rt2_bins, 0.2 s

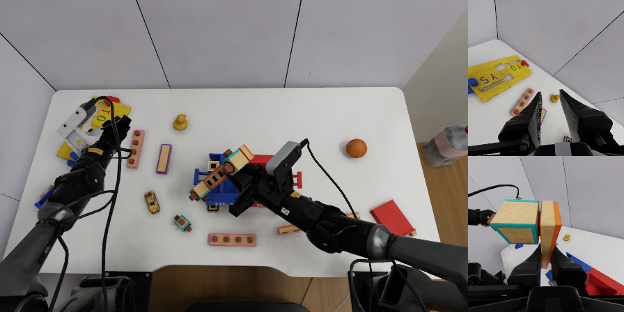R 237 34 270, 60 78 -18, 70 -62 -35, 15. L 375 328 218, 86 6 -51, 37 -75 54, 34. Camera 12 8 854, 40 3 -92, 0 -100 -4

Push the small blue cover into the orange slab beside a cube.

0 128 128 129 129 125 130 255 124 147 116 138 133 137 172
